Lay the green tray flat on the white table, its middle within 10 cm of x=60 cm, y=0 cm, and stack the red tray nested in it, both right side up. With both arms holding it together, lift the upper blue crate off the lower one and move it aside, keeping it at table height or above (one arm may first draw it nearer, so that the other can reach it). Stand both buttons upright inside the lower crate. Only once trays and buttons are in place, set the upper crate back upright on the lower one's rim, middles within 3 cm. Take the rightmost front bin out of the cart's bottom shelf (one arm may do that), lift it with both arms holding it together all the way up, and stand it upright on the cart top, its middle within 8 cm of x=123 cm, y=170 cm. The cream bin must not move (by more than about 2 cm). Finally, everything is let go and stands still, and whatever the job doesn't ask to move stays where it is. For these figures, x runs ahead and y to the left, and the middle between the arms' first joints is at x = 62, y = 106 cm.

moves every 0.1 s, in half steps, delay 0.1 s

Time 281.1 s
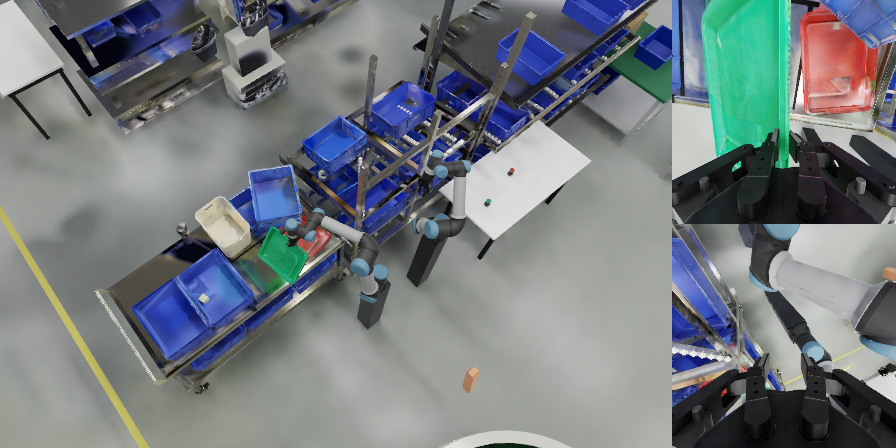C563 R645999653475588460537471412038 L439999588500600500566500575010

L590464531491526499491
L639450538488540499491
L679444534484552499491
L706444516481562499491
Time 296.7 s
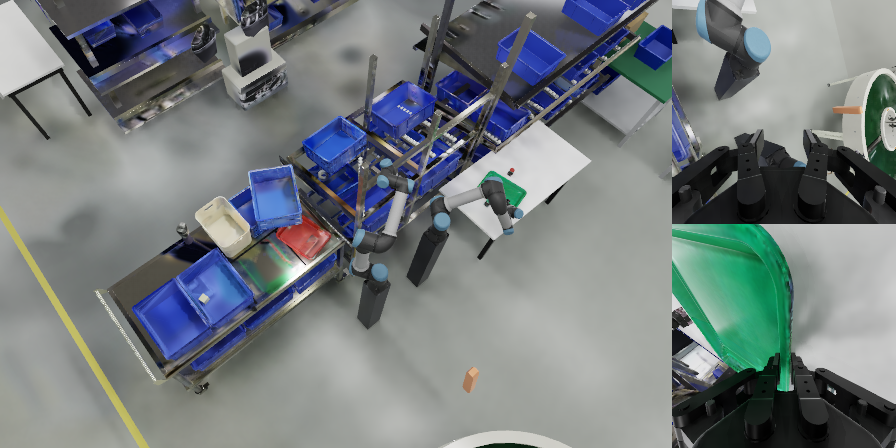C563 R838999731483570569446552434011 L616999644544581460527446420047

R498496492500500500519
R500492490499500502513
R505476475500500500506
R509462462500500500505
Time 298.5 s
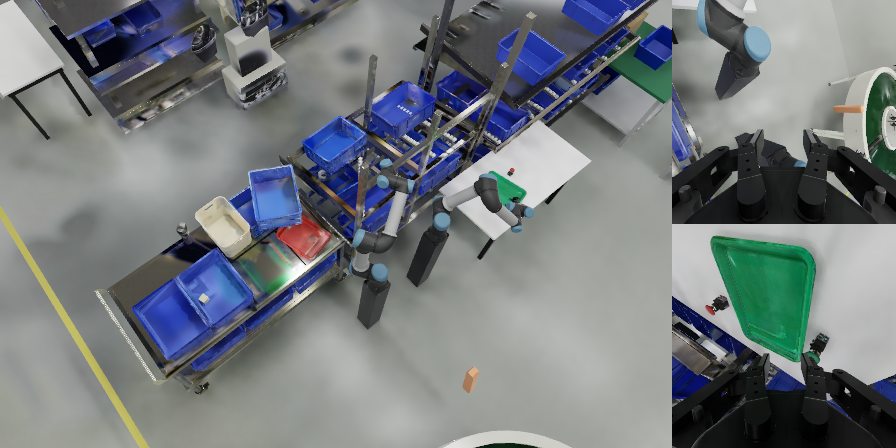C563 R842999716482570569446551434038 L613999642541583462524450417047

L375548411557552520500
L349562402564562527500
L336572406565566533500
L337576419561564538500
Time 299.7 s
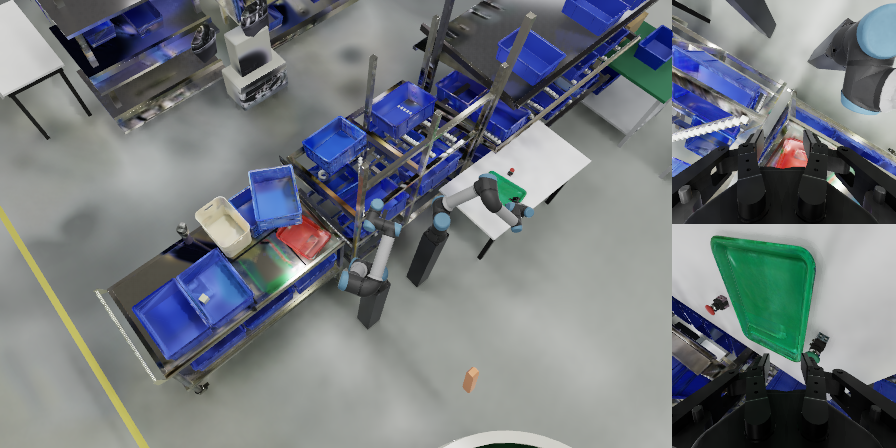C563 R842999715482570569446551434038 L564999616494599512466509406047

L497504501
L485518504494500501500
L467538509487498501500
L448558512482498502500
L427578510478496500500
L410594503473496496500
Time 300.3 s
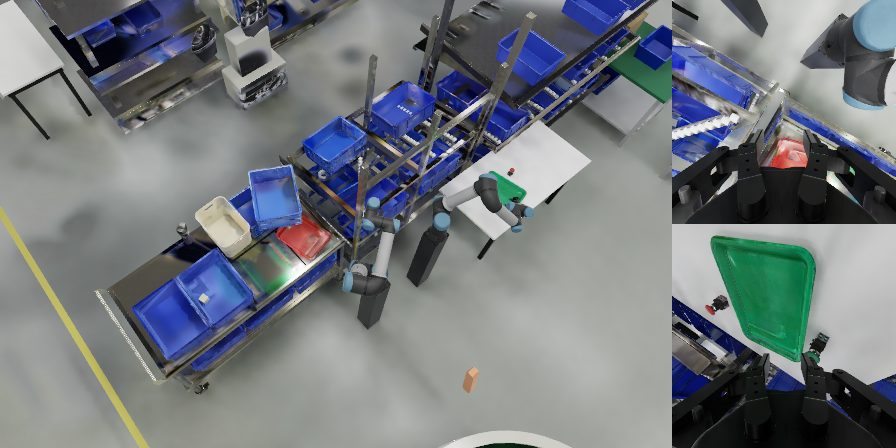C563 R842999715482570569446551434038 L555999618493600503467500406047

L395606490470494491500
L387614473469494488500
L383620455471492482500
L386622436474492477500
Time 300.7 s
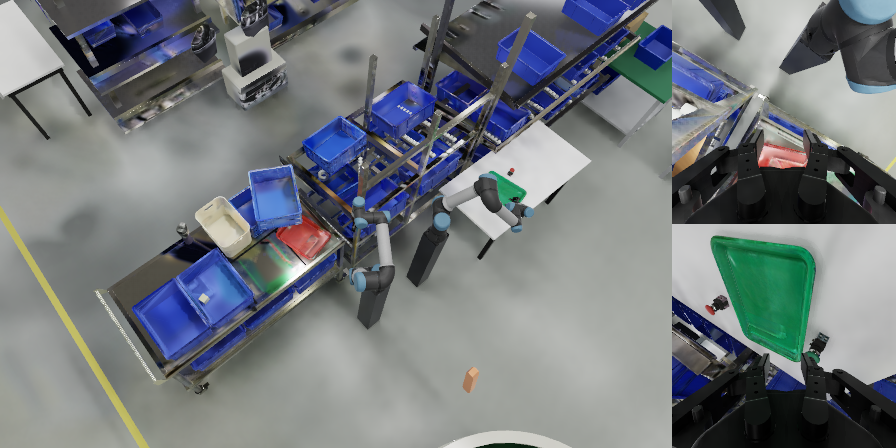C563 R842999715482570569446551434038 L535999614500599483470484406047

L395618423479492474500
L411610414485492473500
L428596414488492475500
L445580421492494477500
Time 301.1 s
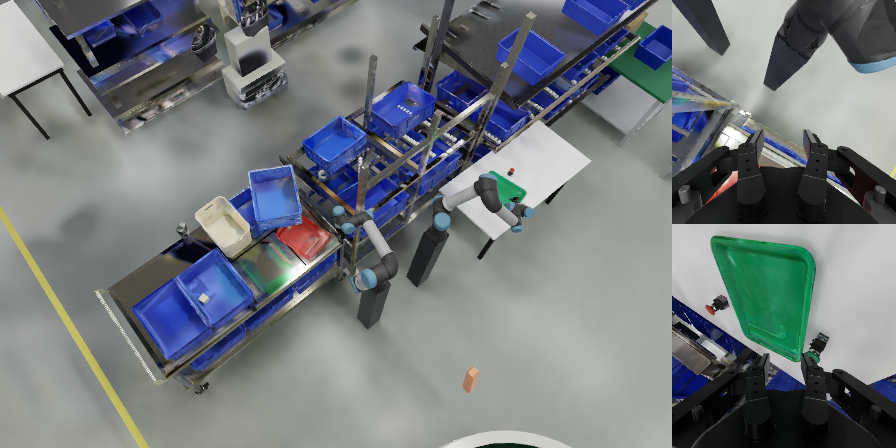C563 R842999715482570569446551434038 L518999599517595473472478407047

L464560436495494482500
L480538459499496487500
L493518483499498494500
L498506496
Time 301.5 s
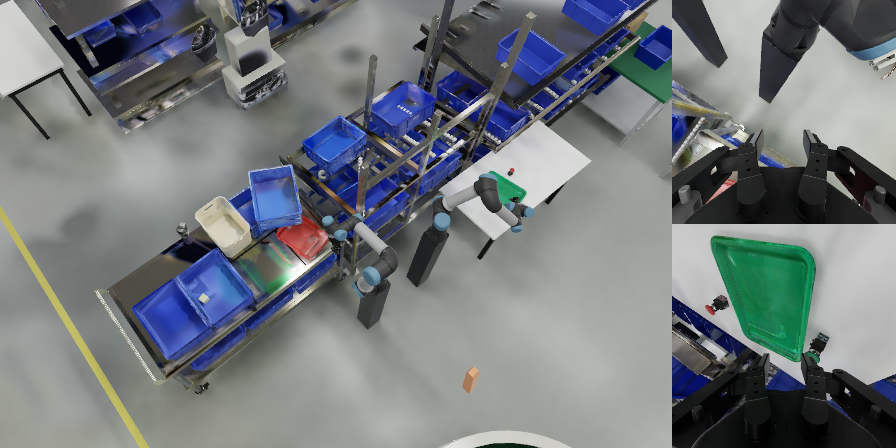C563 R842999715482570569446551434038 L513999590526592472472479406047

hold
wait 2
L487504508503502499500
L454510534509506501500
L405522570515512503500
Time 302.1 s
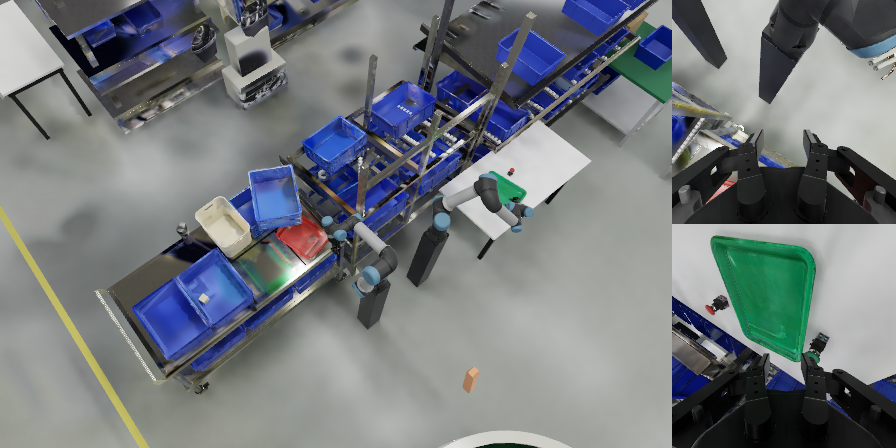C563 R842999715482570569446551434038 L510999592526593473471480406047

L354538598523518506500
L313558612528522509500
L282580612530526513500
L267598601527528517500
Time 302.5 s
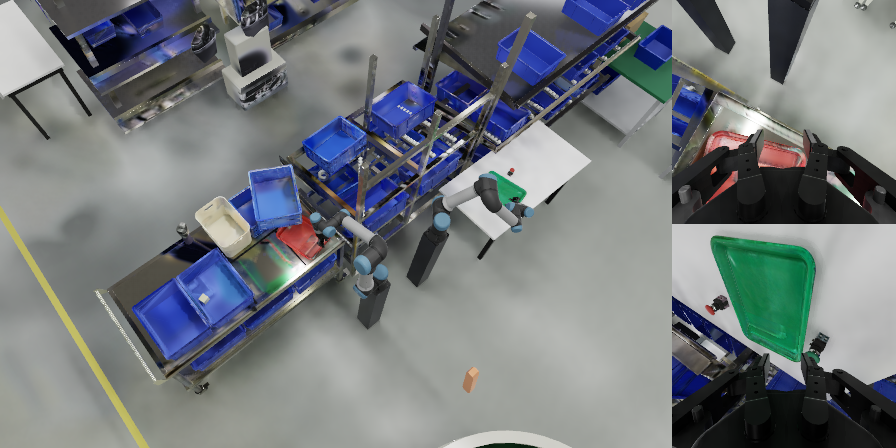C563 R842999715482570569446551434038 L479999611518597485459494409047

L263614582524528519500
L279620556521526519500
L308614535516524519500
L352594517511520515500
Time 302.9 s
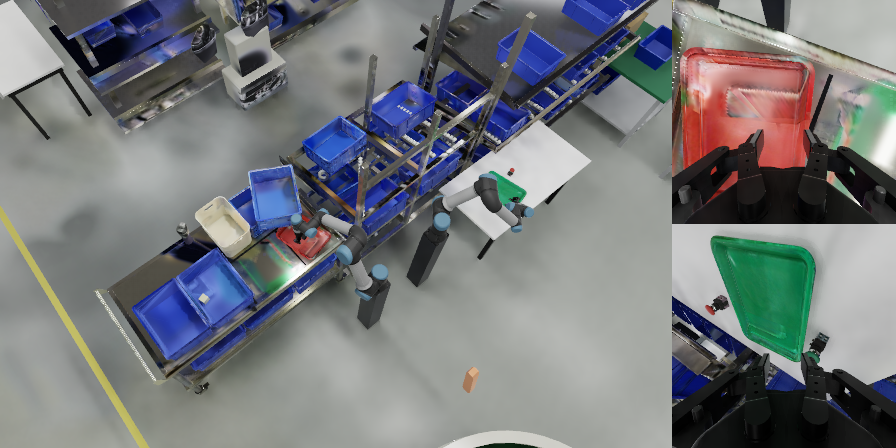C563 R842999715482570569446551434038 L439999623505600497445500417047

L407562508506512512500
L457528502504504505500
L487506501
L497498501
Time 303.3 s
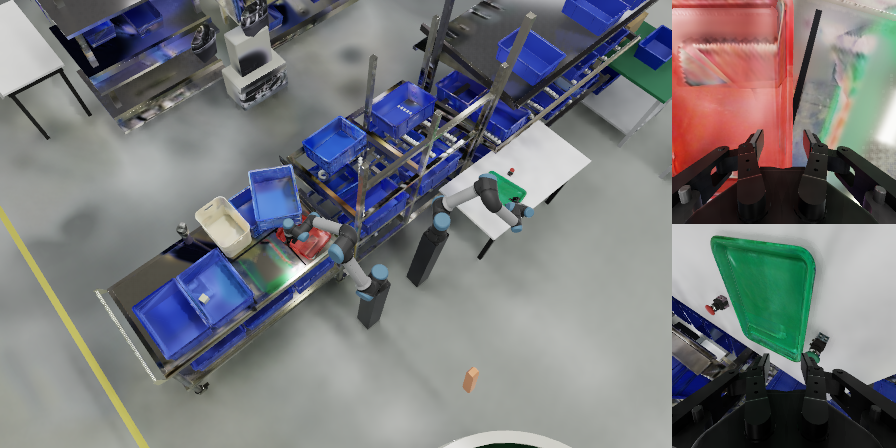C563 R842999715482570569446551434038 L427999624500600500440500420047

hold
hold
L498510499
L498522499
L501532498
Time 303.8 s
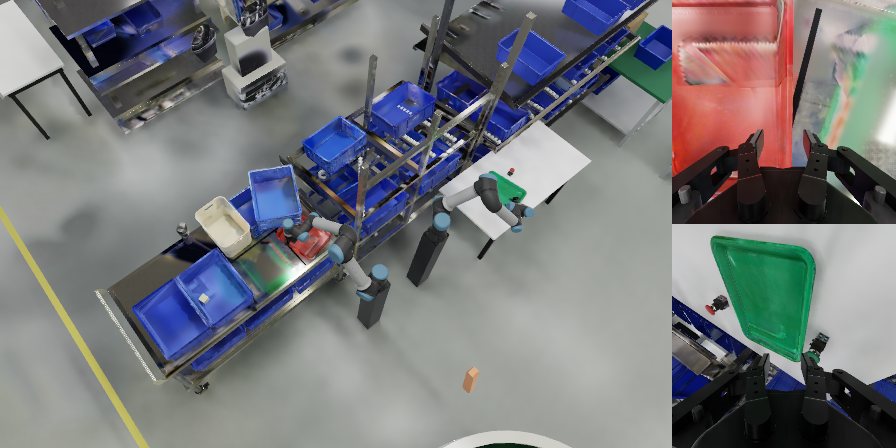C563 R842999715482570569446551434038 L427999624500600500440500420047

L501532498
L501532498
L501534498
L502536497
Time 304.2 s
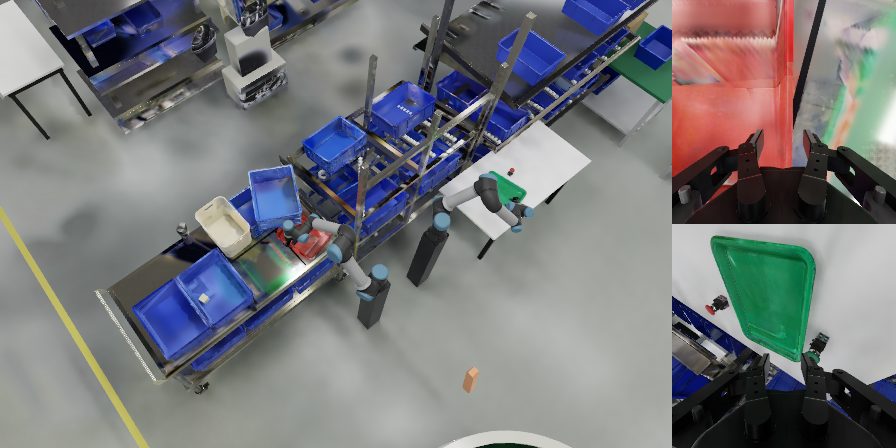C563 R842999715482570569446551434038 L427999624500600500440500420047

L502536497
L502534497498498499496
L501536498
L501536498
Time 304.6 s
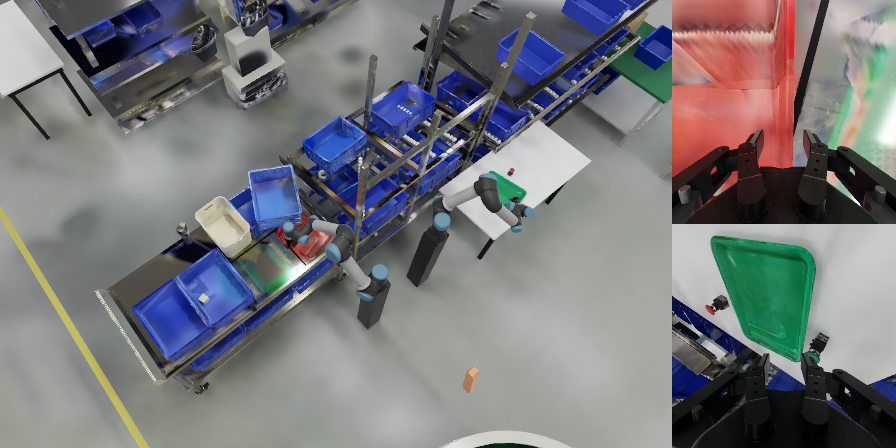C563 R842999715482570569446551434038 L427999624500600500441500419043

L503536499
L504528498
L503520499
L503510499
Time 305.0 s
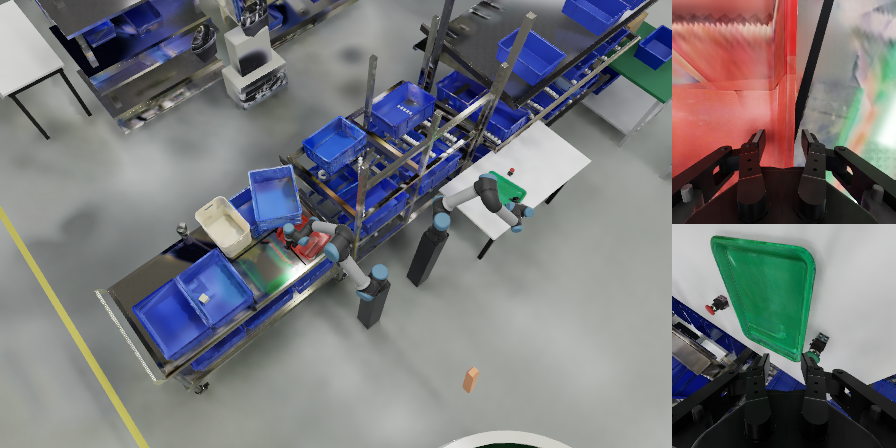C563 R842999715482570569446551434038 L427999624500600500441500419043

L503506499500500500494
L503504499500500500494
L500504500500500500483
L500502500500500500489
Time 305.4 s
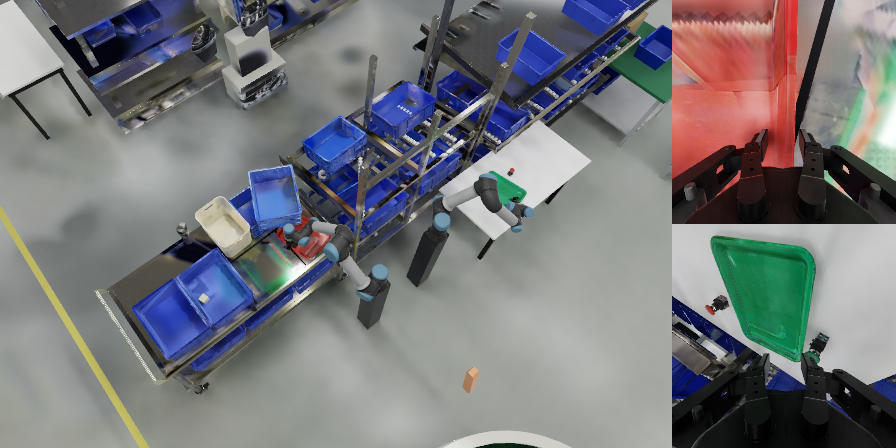C563 R842999715482570569446551434038 L427999624500600500441500419037

L502502501500500500490
L503498499
L504502498
hold
